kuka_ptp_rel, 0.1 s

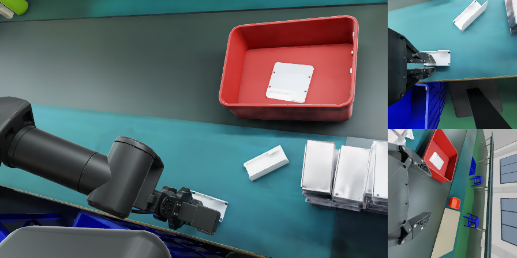R joints 3 -20 -19 -138 -3 77 36, 483 -324 208, 78 23 -59, 28 -96 -1, 108. L joints 90 138 52 -139 62 69 7, 204 182 19, 0 1 -100, -98 20 0, 15. Camera 145 -202 854, 28 44 -85, 14 -90 -41

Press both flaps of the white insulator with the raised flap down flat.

L: PTP_REL {A1 -0.97, A2 -0.51, A3 0.59, A4 -1.05, A5 0.95, A6 0.63, A7 -0.17}
L: GRIP(15.0)
